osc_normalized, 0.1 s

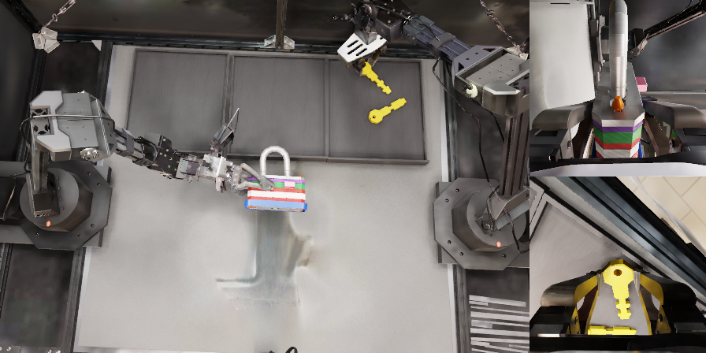R 376 -215 17, -13 -10 -99, 63 -78 0, 31. L 40 9 106, -18 -98 -1, 1 -1 100, 38. Camera -164 10 1061, 23 1 -97, 5 -100 0

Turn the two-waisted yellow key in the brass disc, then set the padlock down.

[-0.011, 0.000, 0.087, 0.009, -0.002, 0.036, 1.00, 0.000, 0.000, 0.000, 0.000, 0.000, 0.000, 1.00]
